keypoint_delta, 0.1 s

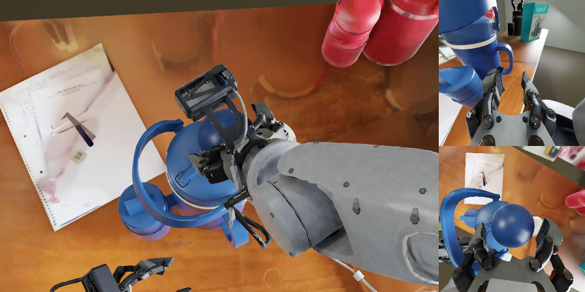R 9 713 249, -34 78 53, 83 -1 55, 107. L -62 811 69, 87 7 50, 50 0 -87, 36. Camera 977, 0 95 32, 100 0 0

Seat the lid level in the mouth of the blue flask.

R502487498496501497504501502 L500500500502500496498500504
